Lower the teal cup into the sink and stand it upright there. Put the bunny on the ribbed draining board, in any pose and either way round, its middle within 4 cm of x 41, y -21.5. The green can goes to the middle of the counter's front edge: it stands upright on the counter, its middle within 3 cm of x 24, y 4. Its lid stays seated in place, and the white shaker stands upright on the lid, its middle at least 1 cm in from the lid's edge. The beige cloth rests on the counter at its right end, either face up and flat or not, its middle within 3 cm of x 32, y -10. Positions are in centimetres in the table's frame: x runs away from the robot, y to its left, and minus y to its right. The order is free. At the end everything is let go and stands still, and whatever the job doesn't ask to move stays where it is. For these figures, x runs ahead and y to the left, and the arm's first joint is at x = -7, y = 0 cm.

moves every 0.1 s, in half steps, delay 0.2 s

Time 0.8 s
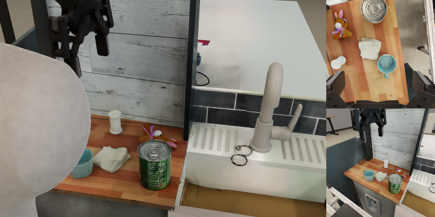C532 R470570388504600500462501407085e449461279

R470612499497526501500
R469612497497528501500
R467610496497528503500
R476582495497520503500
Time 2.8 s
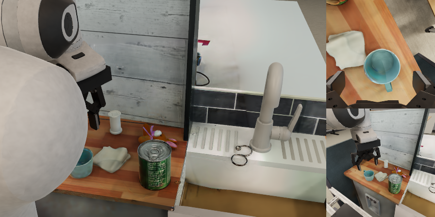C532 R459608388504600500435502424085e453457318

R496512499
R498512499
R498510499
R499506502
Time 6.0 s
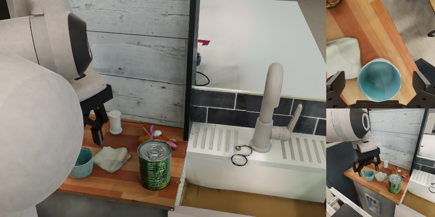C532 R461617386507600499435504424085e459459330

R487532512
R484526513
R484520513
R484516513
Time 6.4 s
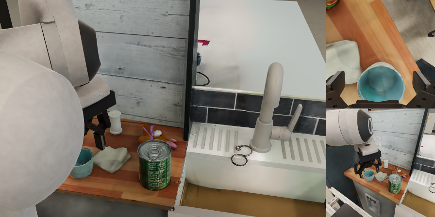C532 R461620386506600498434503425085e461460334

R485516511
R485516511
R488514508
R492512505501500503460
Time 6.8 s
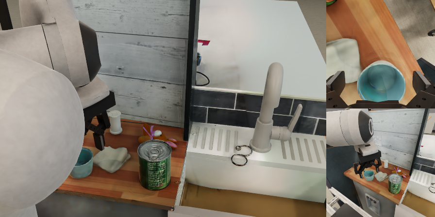C532 R461621387506600498434503425085e462461335

R497508503501500503460
R499502502502500501460
R502498501500500500460
R502496501501500498460
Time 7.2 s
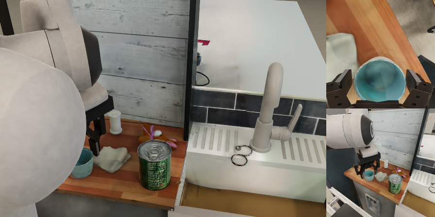C532 R459623387504600499434502425062e463462338

R502496501501500498460
R501496498501500498460
R501496498500500500460
R503496499
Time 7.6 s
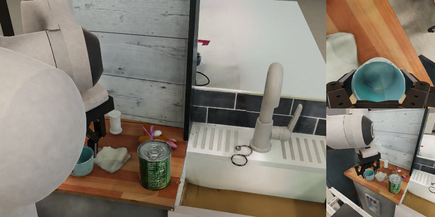C532 R459623388504600499434502425053e463462339

R503496499
R503496499
R503496499
R503496499
R503496499
R501496498
R501496498
R501496498
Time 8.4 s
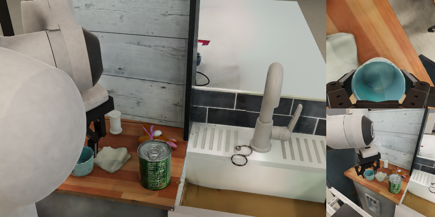C532 R459623388504600499434502425053e463462339

R501496498
R501496496
R501496496
R501496496
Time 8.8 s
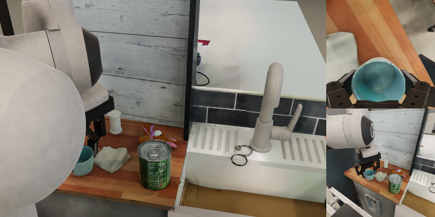C532 R459623388504600499434502425053e463462339

R501498496
R502498494
R502500494
hold
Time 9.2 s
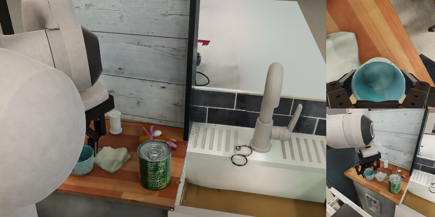C532 R459622388504600499434502425053e463462338

hold
hold
hold
hold
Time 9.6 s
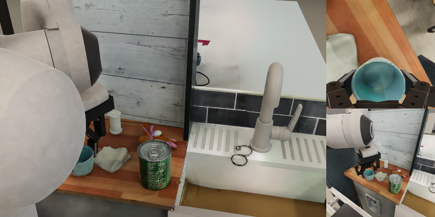C532 R459622387504600499434502425053e462462337

R510480506
R520460510501502498490
R549436523501504496490
R576420531505508493490
R590422535505510493490
R590430535505510493490
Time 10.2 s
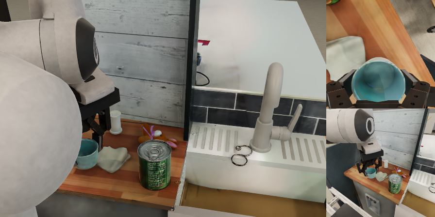C532 R465616390504600498432501426053e460460331

R585440535502510494490
R558464529501508498490
R559468525500508500490
R564468523502508501490
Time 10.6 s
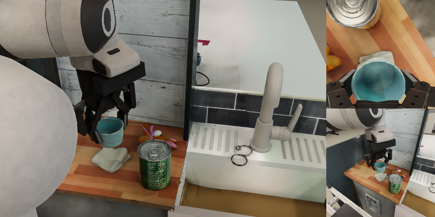C532 R476607393508600500429505430053e457457322

R577460523502508501490
R590458518502508501490
R594460511501508498490
R597466505501508498490
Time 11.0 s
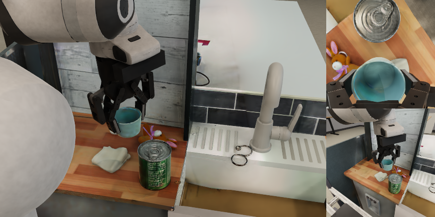C532 R486602395508600500427506432053e457457319

R597482494500508500490
R598498486500508500490
R598508480500508500490
R593528476500506500490
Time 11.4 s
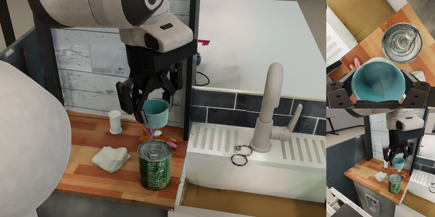C532 R499598394508600500424507436053e459456317

R590544477498506499490
R589560481
R583580485498504499490
R580594488
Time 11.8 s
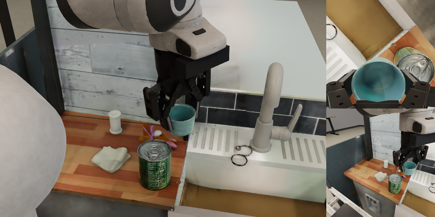C532 R511598388508600500421506440053e462457317

R577604489497502501490
R568614492
R562618496497500501490
R556622498497500501490
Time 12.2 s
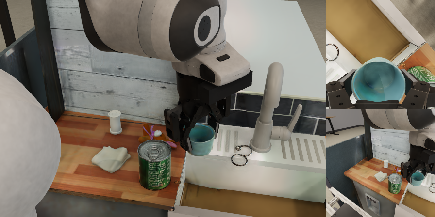C532 R520607383507600500419506442053e470459324

R549626502497500501490
R544628504497500501490
R539626504497500501490
R532600506
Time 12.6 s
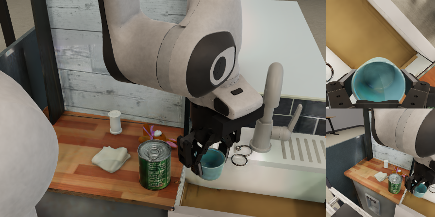C532 R525622380505600499417504444053e482466336

R529594507
R525584508500498500490
R523578507
R521570506
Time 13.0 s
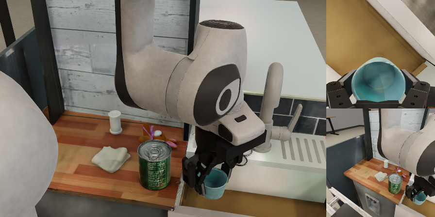C532 R527633380503600498416502445053e490473344

R519564507
R519560507
R517556506
R517552506
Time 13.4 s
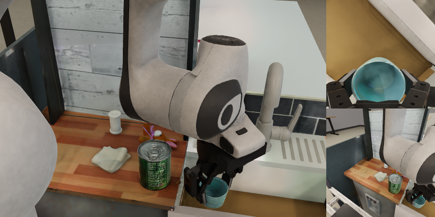C532 R528638380503600498416501445053e494477347

R517550506
R517550506
R518546505
R516546504
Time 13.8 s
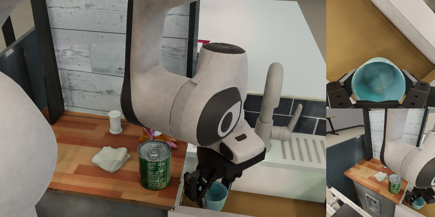C532 R528642380503600498416501445053e496479350

R516544504
R516540504
R516536504
R515534506
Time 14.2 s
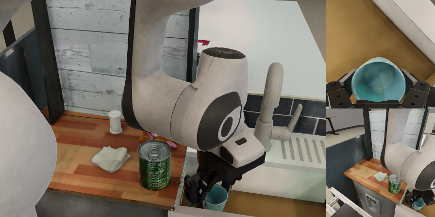C532 R528643380502600498416501445053e497481351

R513532505
R510532502
R504528500
R498518499
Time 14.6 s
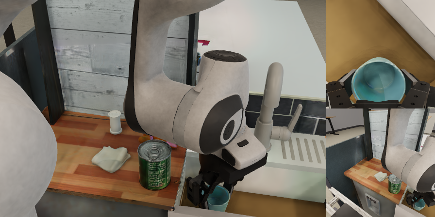C532 R530645381504600499417502444053e498483352

R496508500
R497498503
R495496502
R495496502
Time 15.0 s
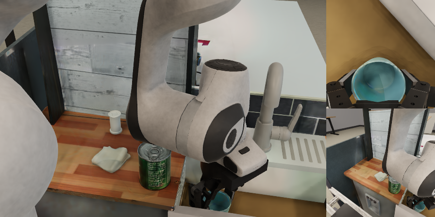C532 R530648380504600498418502443053e500486354

R495496502
R495496502499504502525
R495496502499504502525
R495496502499504502525
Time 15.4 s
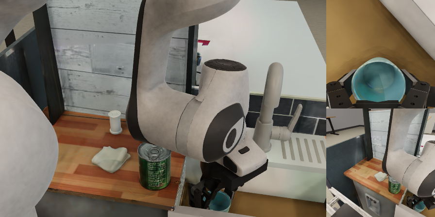C532 R530648380504600498418502443053e499486354

R495496502499504502520
R495496502499502502507
R496496500
R496496500
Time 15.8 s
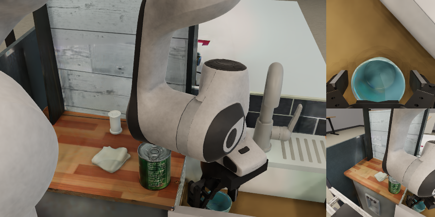C532 R530648381504600498417502444078e499486354

R496496500
R498496499
R499494497
R501494498
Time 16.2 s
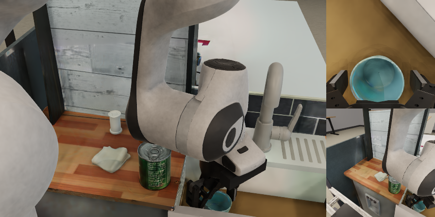C532 R530648381503600498417502444078e499486354

R501494498
R501494498
R501494498
R501494498
R501494498
R500494500
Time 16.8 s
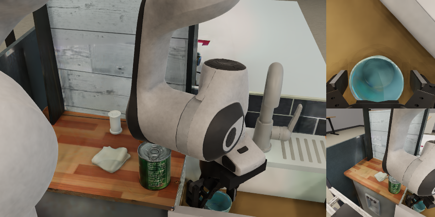C532 R530648381503600498417501444078e499486354

R498496499
hold
hold
R497500497
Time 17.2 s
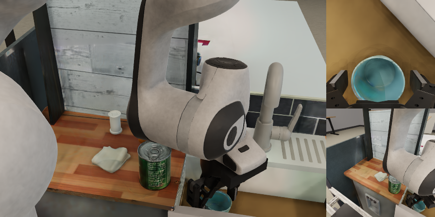C532 R530648381503600498417502445078e499485353

R497500497
R497500497
R497500497
hold
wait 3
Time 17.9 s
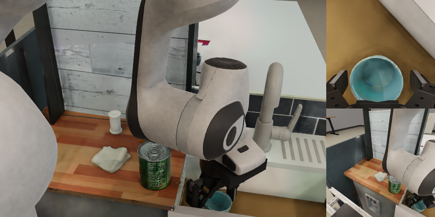C532 R530648381503600498417501444078e499485353

hold
R499476502501498498500
R497454501501496496500
R493418502502486494500
R487388501502478490500
R480364503502474490494
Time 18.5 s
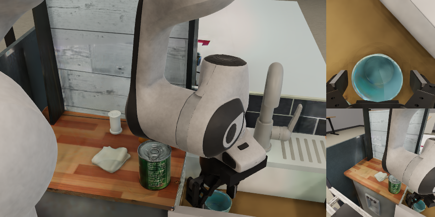C532 R530645381504600499418502443078e497482351

R471352502502472488494
R462348505502470488489
R457350505502470490494
R442360512503472493490
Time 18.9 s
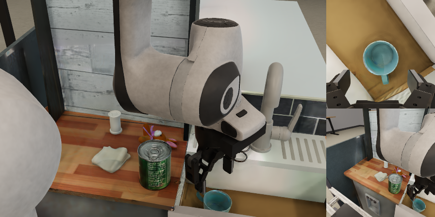C532 R528628383509600501426507433072e487470342

R432370521505472493495
R420400529506476496495
R413426537507480498500
R412450539506484502500
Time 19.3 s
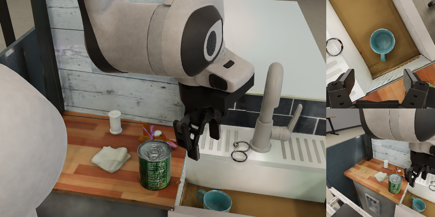C532 R519605386514599505439512422062e470459324

R414476546505486504500
R415494553504488506500
R418504556506490507500
R440516560506492507500
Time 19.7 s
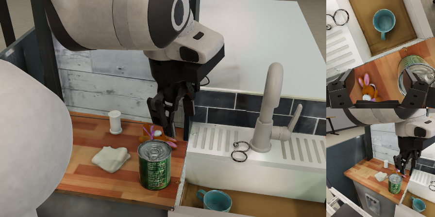C532 R509599391514599508446515417062e462457317

R462524560506494507500
R481530561506496507500
R491536561506498507500
R497538559504498506500
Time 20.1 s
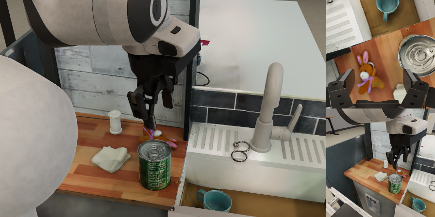C532 R499599397512599511451516414062e461457318

R496538554504498506500
R494536549504498506500
R492536544504498506500
R490534541502500505500
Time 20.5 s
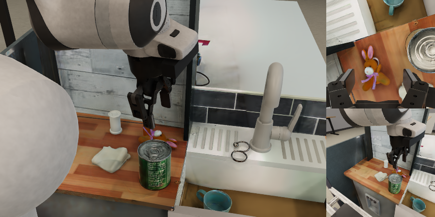C532 R499602401511599512453516413062e463457322

R490534541502500505500
R490532541502500505500
R494528538504500506500
R495524535505502504500
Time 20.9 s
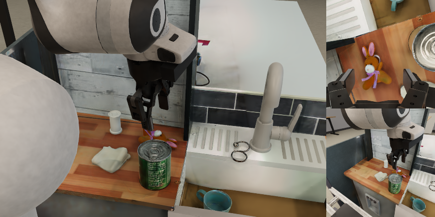C532 R498604403510599513454516413062e464458326

R498520532
R499518530
R500518528
R500518528
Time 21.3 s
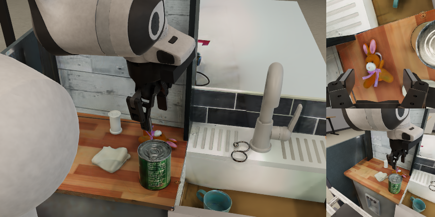C532 R498605404510599514455516412062e465459328

R500518523
R498516516
R499512508
R501506503
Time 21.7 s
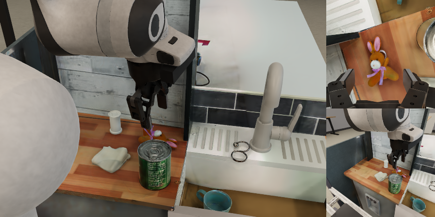C532 R497606407509598515453517413062e466460330

R503498497
R504494495
R502492494
R501492496
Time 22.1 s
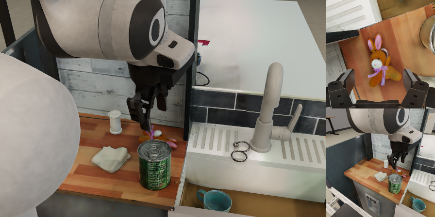C532 R497608408508599515453517413062e467461333

R500492496
R499492497
R499492497
R499492497
R500492496
R500494496
R498496493
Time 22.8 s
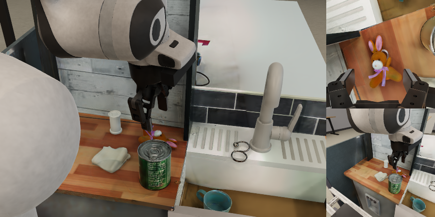C532 R498608408508599515453517413062e467461333

R497500492
R497502492
R497502492
R499500497
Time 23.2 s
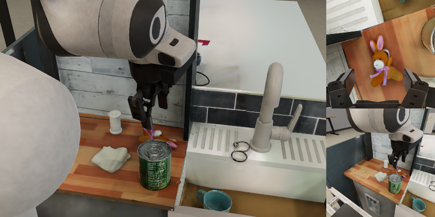C532 R498607408509598515453518413062e467460332

R500500500
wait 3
R502524505497498501500
R505544508497494501500
R505546508497494501500
R508560514
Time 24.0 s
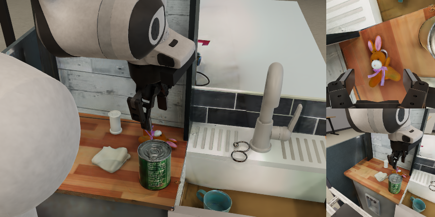C532 R497607407508599515454517413062e467460332

R510564519
R510566523
R510564525
R510558525
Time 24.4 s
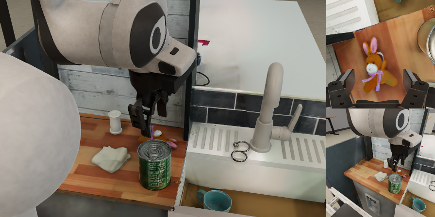C532 R497612406508599514454516412062e468462336

R510552525
R510548525
R510544523
R508544523
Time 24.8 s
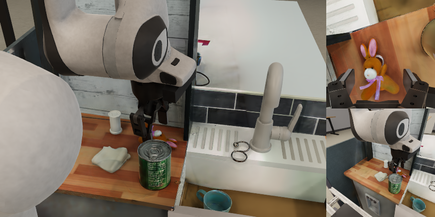C532 R498617407507599513454515412062e471464341

R507542520
R507536520
R505532519
R505528519
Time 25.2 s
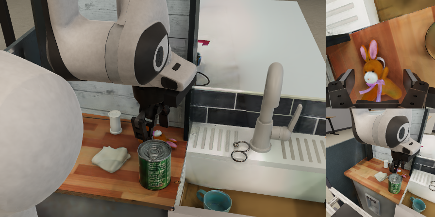C532 R498620407507599513454515412062e471466344

R505526519
R506524517
R504524517
R504524512501498498460
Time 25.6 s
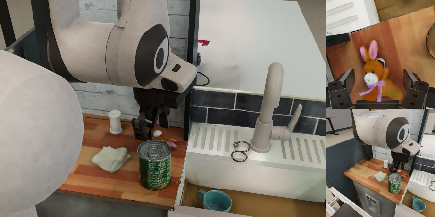C532 R498620408507599513455515412062e472467345

R502522507500500500460
R499516504500500500460
R497506503500502500460
R497498501500502500470
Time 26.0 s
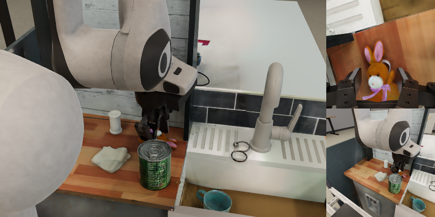C532 R499623409508599514457516411037e473469348

R498492499500500500479
R499492497500500500484
R500492496500500500484
R500492496500500500484
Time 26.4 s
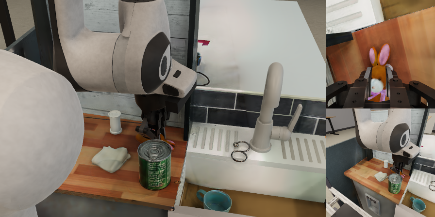C532 R499624410508599514456516412016e473470350

R500492496
R500492496
R500492496
R500492496
R500494496
R500494496
R498498493
R498498493
R498500493
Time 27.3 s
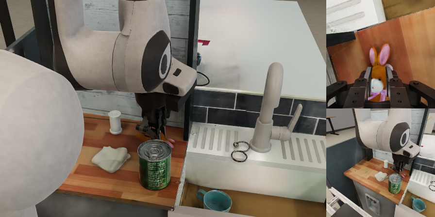C532 R499623411508599515456517412016e473469349

R500500496
hold
hold
hold
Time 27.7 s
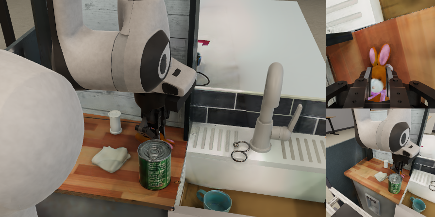C532 R499623410508599514456516412016e473469348

hold
R503478497503500497490
R505454493508500497490
R519424473521500491490
R531400452534498485490
R549412440536498484490
R558432434534496485490
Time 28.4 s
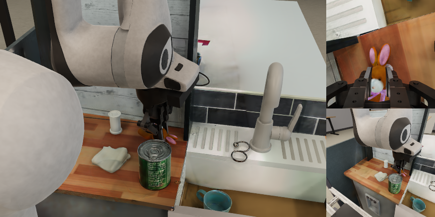C532 R503616408512597521456524414016e472465342

R564454441529496486490
R579478462524496488490
R593498480519498490490
R600510496514498491490
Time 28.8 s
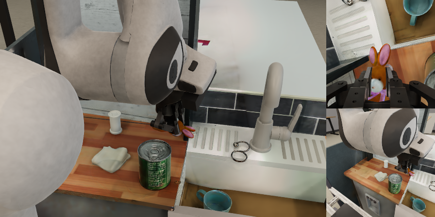C532 R510607400517592535458539418016e472462333

R592530529509498493490
R582546560506498496490
R568558584
R545554577
